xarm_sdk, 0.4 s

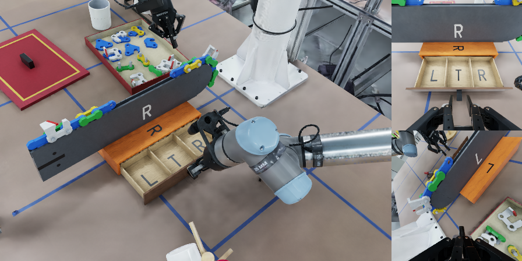R 272 -168 158, -4 52 -85, 59 -68 -44, 0. L 497 211 85, 1 -50 -87, -100 0 -1, 34. Camera 936 621 904, -47 -46 -75, -75 66 7
right.set_servo_cartesian([272.5, -168.0, 158.4, -152.6, -16.5, 32.6])
right.set_gripper_position(0)
left.set_servo_cartesian([497.1, 211.3, 85.2, -179.7, -30.0, -90.1])
left.set_gripper_position(333)

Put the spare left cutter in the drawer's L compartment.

right.set_servo_cartesian([255.2, -203.1, 99.9, -166.9, -8.7, 27.3])
left.set_servo_cartesian([497.0, 211.2, 85.1, -179.7, -29.9, -90.0])
left.set_gripper_position(334)
